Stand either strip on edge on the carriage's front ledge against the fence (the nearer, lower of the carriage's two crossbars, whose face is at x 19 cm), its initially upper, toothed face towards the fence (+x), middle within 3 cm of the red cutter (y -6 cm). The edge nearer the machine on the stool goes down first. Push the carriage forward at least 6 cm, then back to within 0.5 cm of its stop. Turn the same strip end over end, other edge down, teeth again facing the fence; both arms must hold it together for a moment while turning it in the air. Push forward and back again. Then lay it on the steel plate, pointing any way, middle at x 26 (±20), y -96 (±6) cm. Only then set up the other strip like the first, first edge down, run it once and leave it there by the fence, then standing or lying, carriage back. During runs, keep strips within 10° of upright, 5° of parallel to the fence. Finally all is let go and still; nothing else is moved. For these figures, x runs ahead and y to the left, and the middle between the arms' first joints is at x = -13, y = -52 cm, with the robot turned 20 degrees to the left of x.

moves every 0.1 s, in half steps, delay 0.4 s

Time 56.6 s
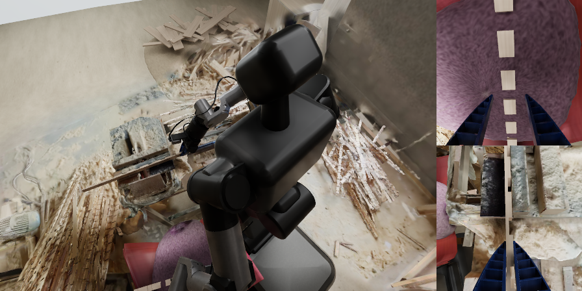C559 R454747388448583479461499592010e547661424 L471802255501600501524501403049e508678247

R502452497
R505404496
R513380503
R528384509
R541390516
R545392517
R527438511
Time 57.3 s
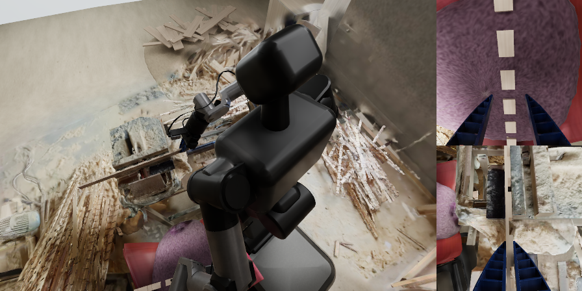C559 R456735388448583479461499592010e548655428 L471802254501600501524501403049e509678247

R505480504
hold
hold
hold
hold
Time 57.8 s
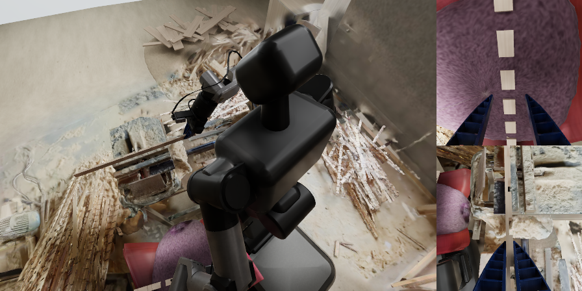C559 R464713391448583479461498592010e556643436 L471802254501600501524501403049e509678247

hold
R501502496e503504500
R502500491494500501492e506512499
R498496483489502501492e510522500
R496494482485502503492e514532498
R494492478481502505492e519542495
R495490481476506504492e523552493
R493488482471508505492e529560489
R495486491468512505492e537566485
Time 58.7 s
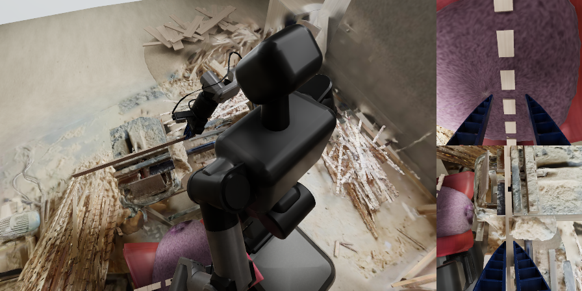C559 R464712389447581475461503592010e558646436 L471802254501600501524501403049e509678247

R496484502467516507492e543570480
R499484514465518509492e551572474
R505488532464520510492e559574467
R512494550464524510492e565572459
R522502570464530507492e571570451
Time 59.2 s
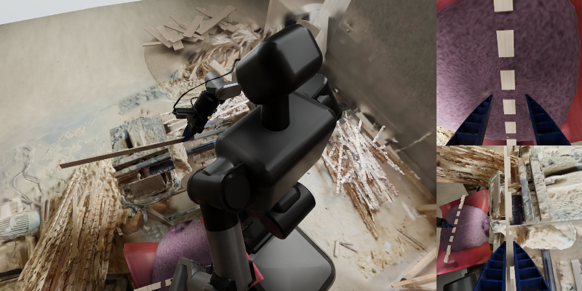C559 R463709385441571461466522591010e565660433 L471802254501600501524501403049e509678247

R534510587465534509492e577566443
R551522603468540508492e583558435
R573536615471544505492e588550429
R595548622475544503492e589540422
R618558625479548501492e589530415
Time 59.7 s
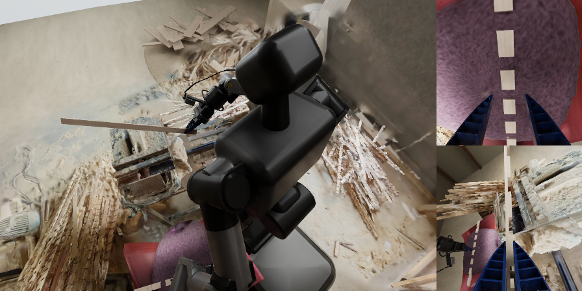C559 R466706396427551455480547586010e581677423 L471802254501600501524501403049e509678247

R644566622483550499492e591520409
R670572614485550496492e589508405
R690572602491550493492e585496404
R708568588494550488492e580484403
R718560568497548485492e574476405
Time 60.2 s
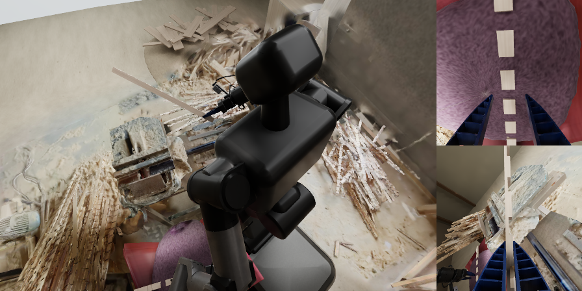C559 R492718428410539480512566575009e604688402 L471802254501600501524501403049e509678247

R726550551501546483492e567468408
R725536533503542480492e559460411
R719522518504538478492e550456420
R706508505504534478492e542454426
R689498495504530478492e533454435
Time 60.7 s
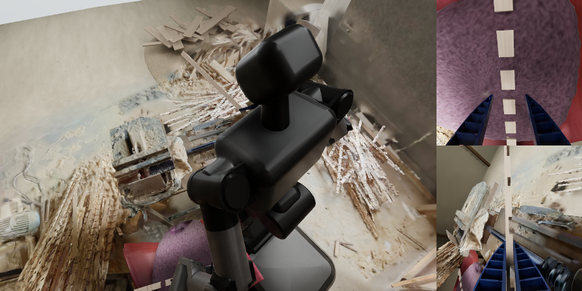C559 R538732448412546513543566562009e622685381 L471802254501600501524501403049e509678247

R667490488506524479492e527458442
R641486485505520481492e520462452
R612484486502516484492e514468463
R581486487503510490492e511476473
R547490491502506494492e505486484
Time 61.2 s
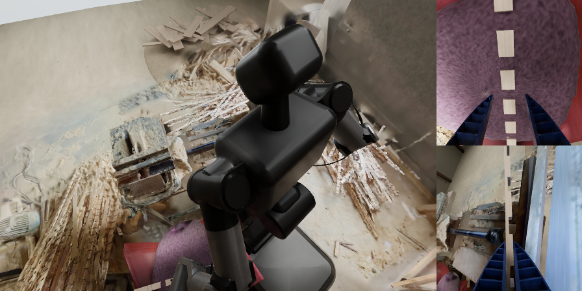C559 R590734451430559540571552548009e633675362 L471802254501600501524501403049e509678247

R519498495e502494491
R504500498
hold
hold
hold
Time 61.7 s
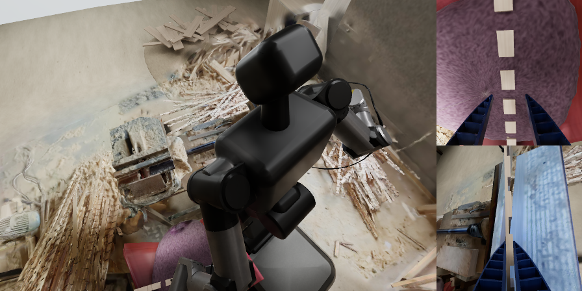C559 R611731448440564548580543542009e637669355 L471802254501600501524501403049e509678247

R505526486492500504492
R511554473485500506492
R512564471481500508492
R508564476482500507492
R509566479482498504492
R507564478482498504492
R505544491490500503492
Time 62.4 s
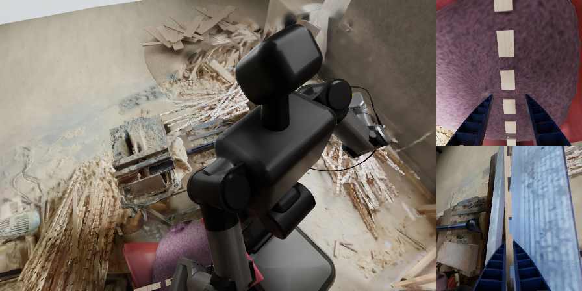C559 R613738444439566544579548538009e636670357 L471802254501600501524501403049e509678247

R501528498e502500517
R499516502e505494509
R501512498
R501504498498500499514
R502500501500500500512
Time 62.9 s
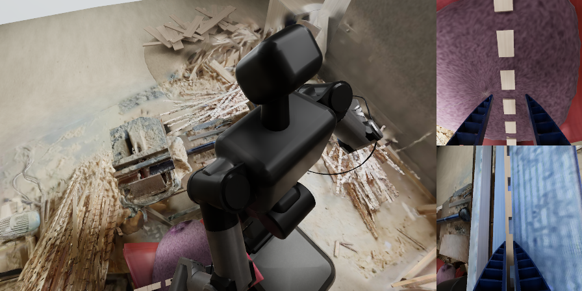C559 R614752440436568535577555532009e636673364 L471802254501600501524501403049e509678247

R502500501500500500508
hold
hold
hold
R513490500
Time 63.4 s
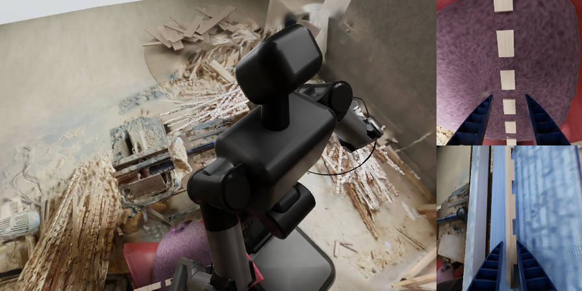C559 R615754439436569535577555532020e636672366 L471802254501600501524501403049e509678247

R527482501
R526462502505500486500
R516446502511500473500
R494416498515498468540
R480396497515498468540
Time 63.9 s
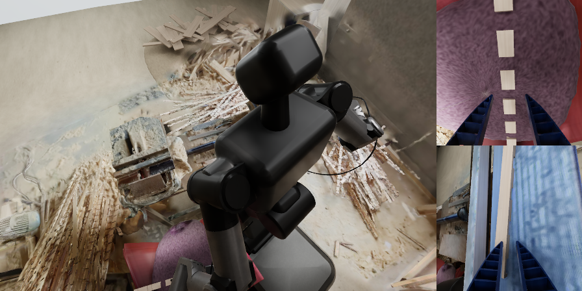C559 R616753440436568535577556532020e637671365 L471802254501600501524501403049e509678247

R472388496516496467535
R472388496514496465516e518406451
R484434495508496481506e511438476
R494480495502496494500
hold
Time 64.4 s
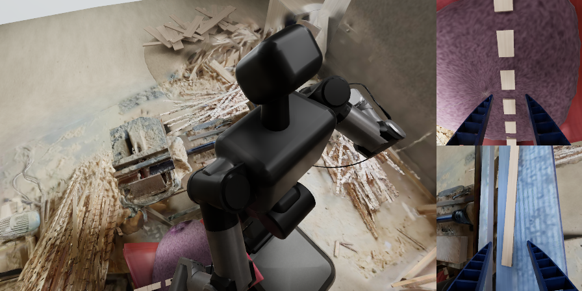C559 R616734441454578543588532535059e641659352 L471802254501600501524501403049e509678247

hold
hold
hold
R488502503502496501500e499506502
R450506509502488507500e501522516
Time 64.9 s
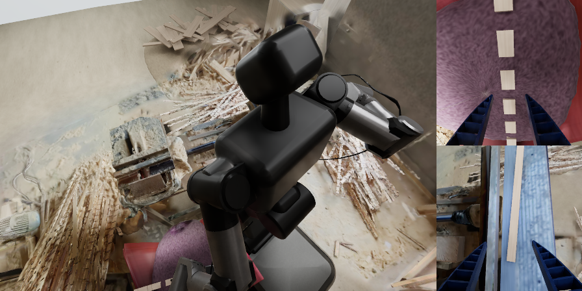C559 R613723441463581546590520538069e643649347 L471802254501600501524501403049e509678247

R397510516503478515500e500540536
R350506520505466519500e497556556
R313496519508456522500e492570575
R285480513513448525500e484576589
R272462500518442526500e474574602
R274446484521438522500e464568611
R285432467525436520500e455558617
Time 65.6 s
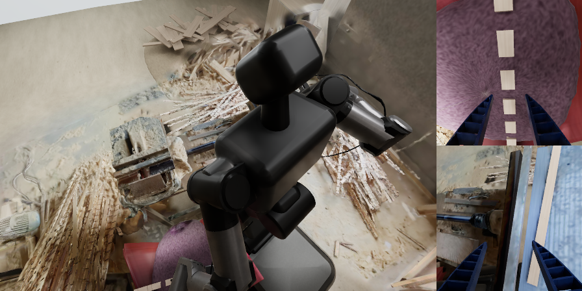C559 R591724444447575540579527554069e642657356 L471802254501600501524501403049e509678247

R303422453528438519500e448544616
R329422446529442515500e444532611
R359426441530446511500e443520603
R387432443528452509500e446508589
R417446451525462507500e455502571
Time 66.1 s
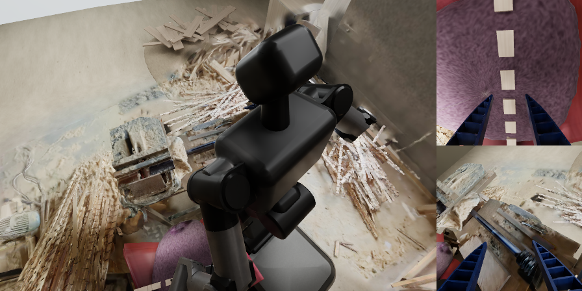C559 R536713441419557515535525590069e635673381 L471802254501600501524501403049e509678247

R443460463519474505500e465498551
R466476476512484501500e478498531
R487492490504492501500e490498513
R497498498
hold
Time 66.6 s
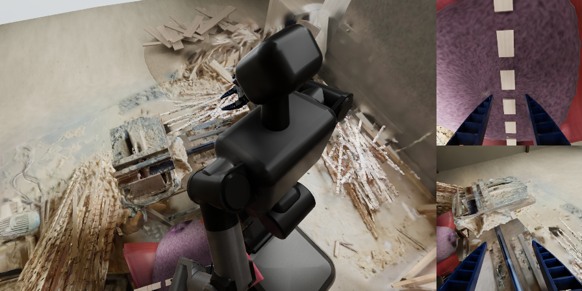C559 R506697428413549493494503600069e623677403 L471802254501600501524501403049e509678247

hold
hold
L500528503497498500494
L502556504497496500494
L503548510
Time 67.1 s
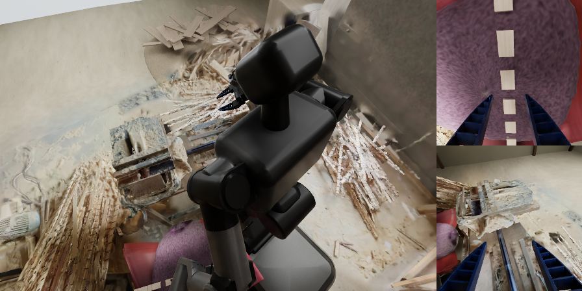C559 R503694426413549490488500599069e620677407 L471802254501600501524501403049e508679247

L501530506
L499518502
L500514503
L500506503500500500460
L500502503500500500460
L500500503500502500472
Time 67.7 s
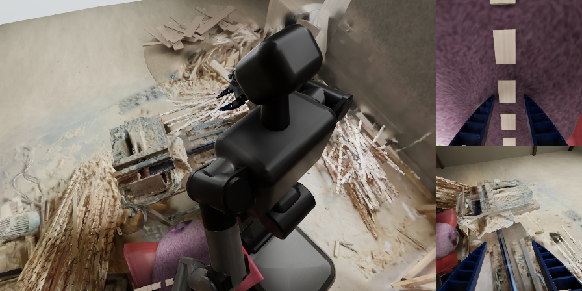C559 R503695426413549490488500599069e620677407 L471811254501600500526500403044e505684252

L500500503500502500477
L500500503500500500477
L499500502500500500477
L499458502
L499414502
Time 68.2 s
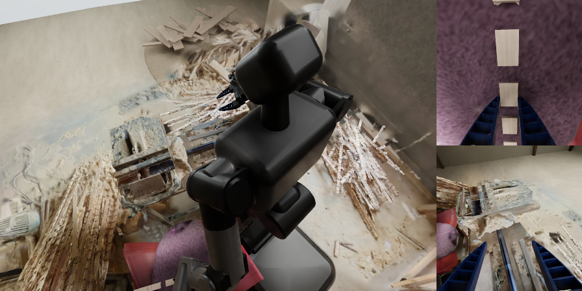C559 R503695426413549490488500599069e620677407 L472812255501600500526500403025e505684253

L498438493
L502482491
hold
hold
hold
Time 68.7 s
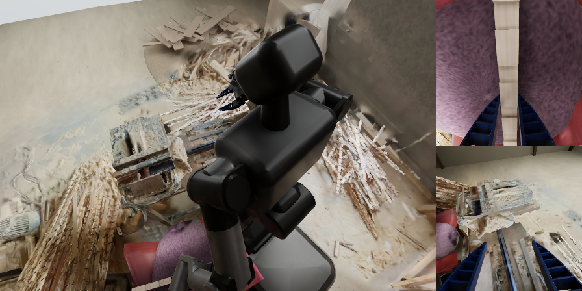C559 R503695426413549490488500599069e620677407 L471803256501600500526500403025e509680248

L495496496500498500490e497498498
L481488488500492500490e489492491
L462474478500482500490e477486484
L442460470499474502490e467478477
L425446467499468502490e458470472
L412432470502464501490e449462471
L399418477503462502490e442454470
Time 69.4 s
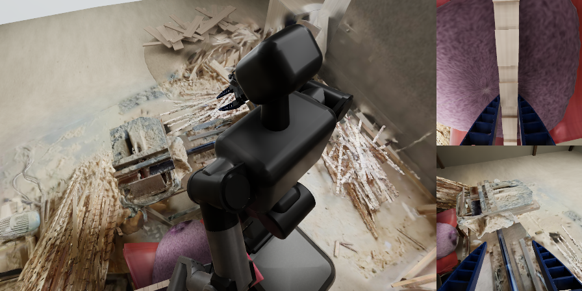C559 R503695426413549490488500599069e620677407 L469800254501600500530500405025e508677246

L392406489503460502490e435446472
L388394507507458501490e430440476
L388384527510460500490e425434482
L393376546510460497490e423430488
L406372566513464493490e421426497
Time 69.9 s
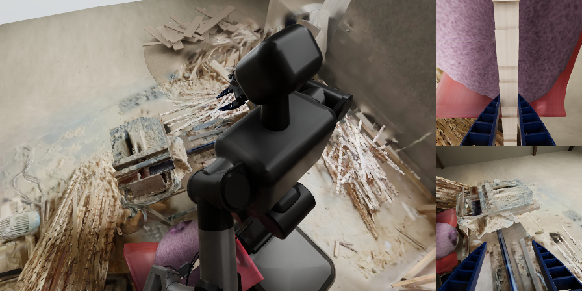C559 R503695426413549490488500599069e620677407 L445780248500600503564502423025e493666239

L419370584513468490490e421424507
L438370599511472486490e425424515
L457374614512476484490e429426523
L476380616509480482490e434430530
L497388614507486478490e439434536
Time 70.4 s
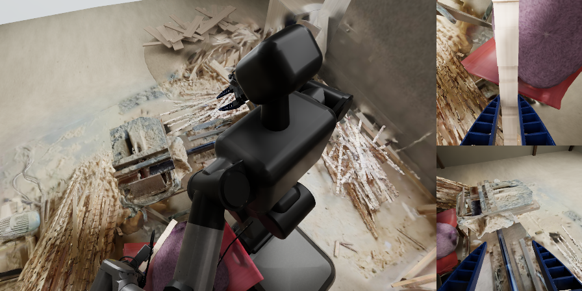C559 R503695426413549490488500599069e620677407 L420748262503599514588504453025e474648238

L513398611504488475490e444440540
L525410601501490476490e452446542
L533422591499494479490e461452541
L536436574498498480490e469460537
L534450557498500483490e475470532
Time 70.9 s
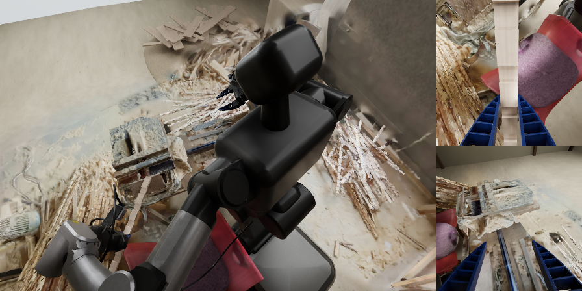C559 R503695426413549490488500599069e620677407 L416720290517596524595491470025e459632244

L527464541497498488490e483478522
L517480523498500493490e489488514
L508492509e495496506
hold
hold
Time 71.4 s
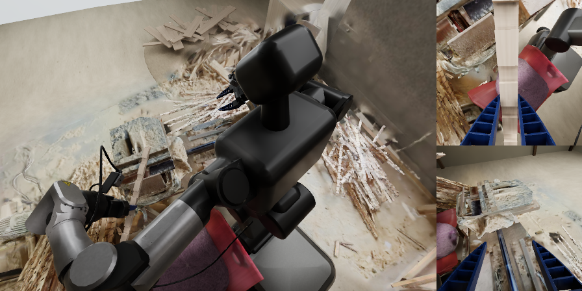C559 R503695426413549490488500599069e620677407 L424703310533591524593473475025e450622252

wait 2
R496500499e497502500
R481500495504498501500e488506506
R461500488509494505500e472512514
R439496478512488507500e455518518
R421494469514484508500e439520526
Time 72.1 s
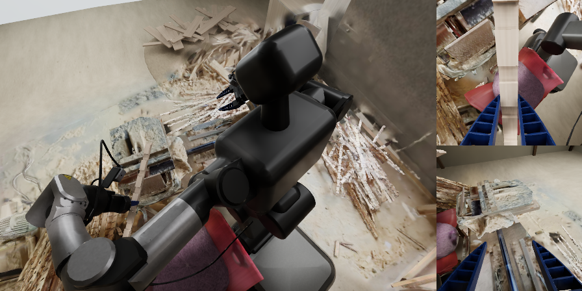C559 R503695426413549490488500599069e619677407 L425702312535591524593471475025e449620254

R405488456520480510500e425518531
R396486442524476511500e413514534
R386480424529472512500e402508535
R383476409536468513500e393500536
R384472392542464515500e386490533
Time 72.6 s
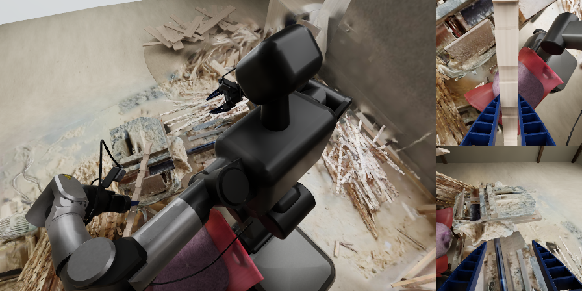C559 R489694421412546488480488597069e609680412 L425701312535591524593471475025e449620254

R391470380546462516500e383480530
R403470371551462516500e382470525
R416474367555460517500e385462517
R430480362558460520500e390454511
R445486369558460520500e398448504
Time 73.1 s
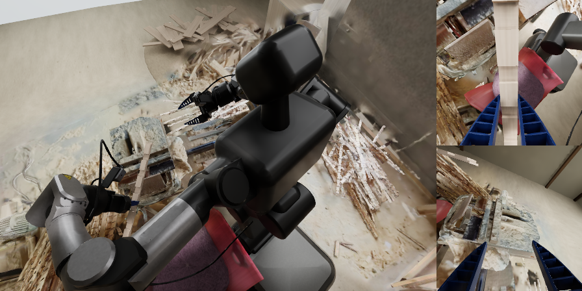C559 R460689401412542479460455580069e583680420 L426701312535591524593471475025e449620254

R460494375558462520500e407444499
R471500391555466520500e417444493
R482506402552466518500e429448490
R489508423546472516500e441454487
R494510439537478514500e455460490
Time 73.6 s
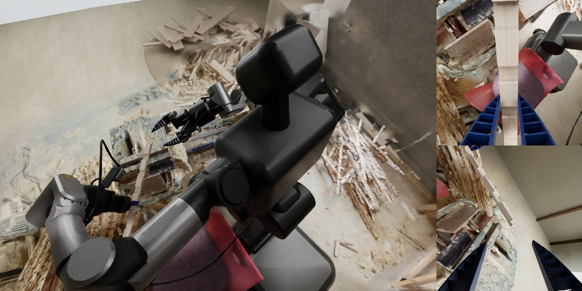C559 R441684369413540470452418530069e556670424 L426701312535591524593471475025e449620254

R497508455527482511500e467470490
R500506474516490505500e482482494
R500502490506496502500e492494497
R501500496
hold
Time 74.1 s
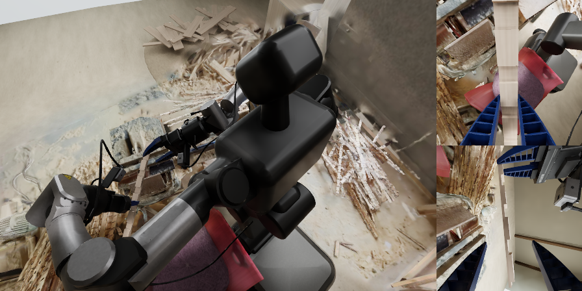C559 R437685349415540465463409483069e541658422 L426701312535591524593471475025e449620254

hold
hold
R487508500500500500460
R477512500502500501460
R476512499502500501467
R481510498500500500486
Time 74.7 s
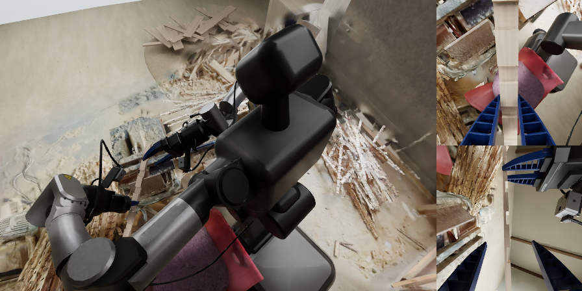C559 R437685346416540464466409478070e539656421 L426701312535591524593471475025e449620254

R484508498
R487506497
R487506497
R487506497
R487506497
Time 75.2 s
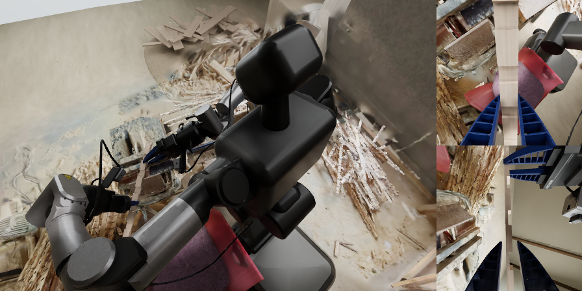C559 R432688347415540465466409477023e537657419 L426701312535591524593471475025e449620254

R492502497
R498500499501500498478e501510493
R500500497501500498478e502510494
R500498497499502502492
R501500498499500502492
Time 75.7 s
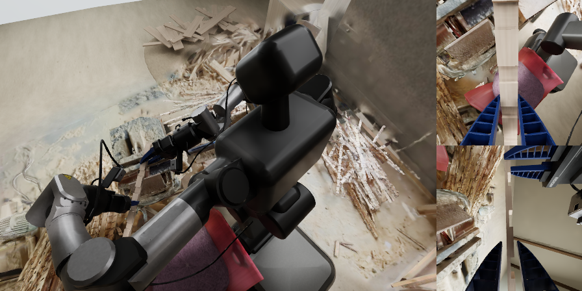C559 R428690347415540465466409477023e536658417 L426701312535591524593471475025e449620254

R501500498498500499492
hold
hold
hold
hold
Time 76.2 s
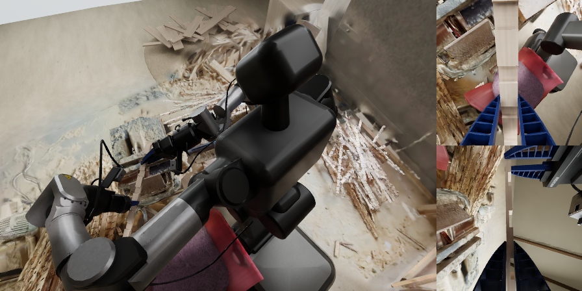C559 R429690347415541465466409477009e536659417 L426701312535591523592471475025e449620254

L497500500500500500514
L497500500500500500511
L500500500500500500508
hold
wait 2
L491478493500500500522
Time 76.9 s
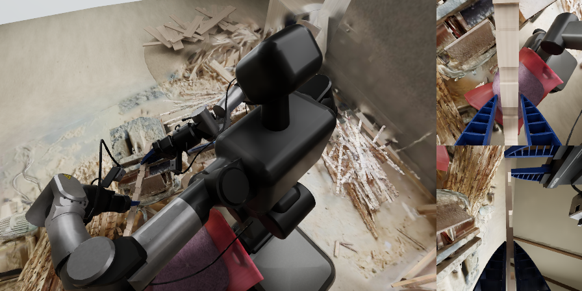C559 R429690346416541465465409477010e536659417 L425701312535591524592471475034e449620254

L483454487500500500522
L482466494502498501511
L492488501
hold
hold
hold
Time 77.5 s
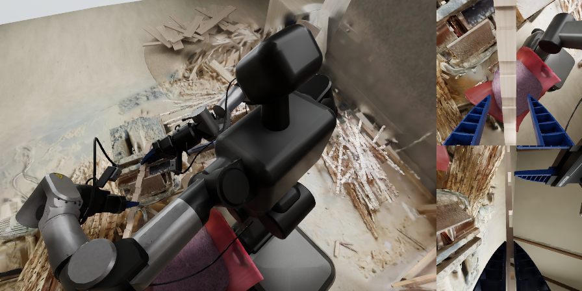C559 R429690346416541465465409477010e536659417 L423696310535591524592471475056e449620254

R499510507497504498492e502500501
R501534521487512485492e503502502
R504568544473522469492e506502505
R508594565460536457492e509502507
R517612579452546448492e511504509
R529618583447554444492e513504510
R537618587445562444492e513504510
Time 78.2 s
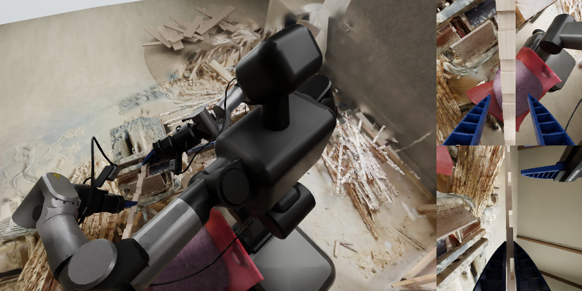C559 R429695349417545467457411486010e536659417 L423696310535591524593471476056e449620254

R543610584446568445492e513504510
R547598577451568449492e511504509
R545582566456562456492e511502509
R541564555463554463492e511502509
R531546545472544474492e509502507
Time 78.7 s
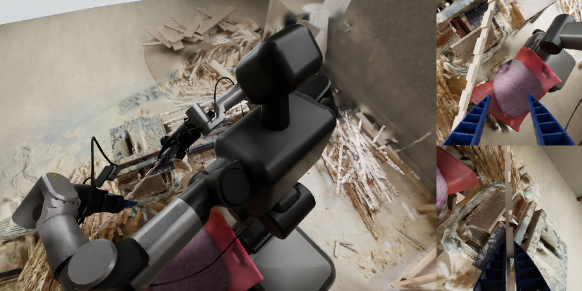C559 R437724367432569475431451553009e539660419 L423696310535591524593471476056e449620254

R518526526484526485492e505502504
R506512512495510494492e502500501
R501502506
hold
hold
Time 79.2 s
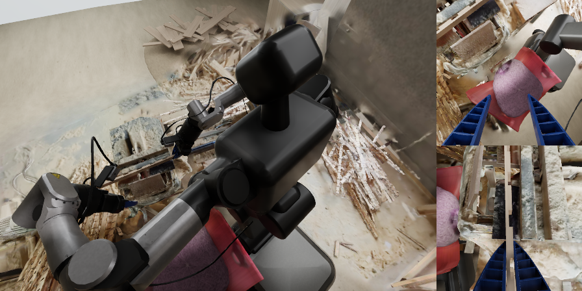C559 R447741380447582477458498591009e541661420 L423696310535591524593471476056e449620254

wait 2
L498502499e500500500
L494508495499500502500e501504498
L489516491498502506500e501510496
L483522487498502509500e502518494
L480528487498502509500e501524493
L477536490498504509500e498528496
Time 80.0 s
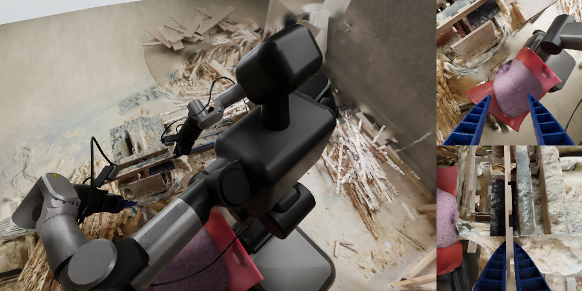C559 R448742381447582478461500592009e541661420 L423696310535591524593471476056e449621254

L473542492499506512500e497534498
L474548495499506512500e496540499
L473552502499510512500e492546504
L473558512497514513500e489548511
L475560526499516514500e485550519
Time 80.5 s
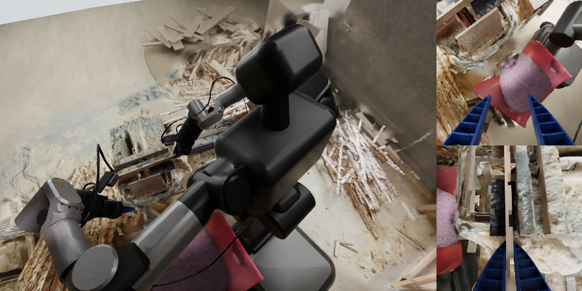C559 R448742381447582478461500592009e541661420 L418703307528594521594478474056e449626253

L477560536499520514500e482552526
L476558547496524515500e477550536
L475556559496526515500e474548546
L475548572497530518500e474544553
L475540582497534520500e473536558
